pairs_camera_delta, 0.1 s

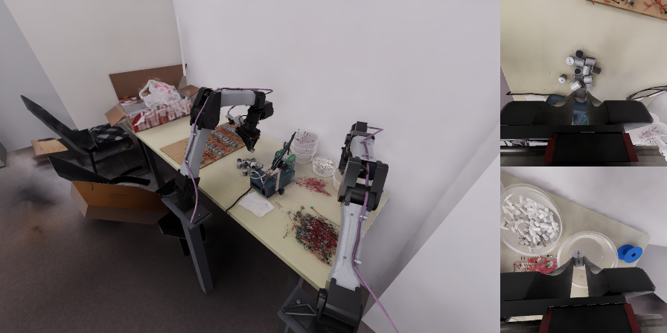R 427 26 936, 24 35 91, 92 23 -33, 23. L -2 -95 1020, -28 66 70, 55 -48 68, 23. Camera 647, 0 -81 -59

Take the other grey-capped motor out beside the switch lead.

R: position x=+2 y=+39 z=+25 rotation rx=-3.4 ry=-0.5 rz=+1.4 grip=-23 | L: position x=-20 y=+12 z=-42 rotation rx=-2.5 ry=+13.0 rz=+7.5 grip=-23
